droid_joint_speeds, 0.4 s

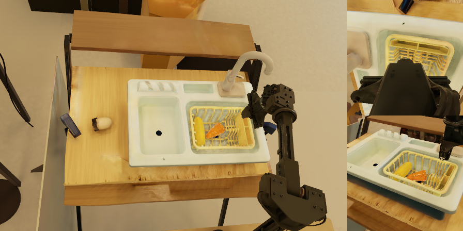R joints -19 12 1 8 69 61, 353 -101 106, 17 9 -98, -98 -11 -18, 0. Camera -8 249 770, 46 -19 -87, -6 -98 18

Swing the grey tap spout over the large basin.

[-0.37, 0.19, -0.55, 0.55, 0.08, -0.74, 1.00]
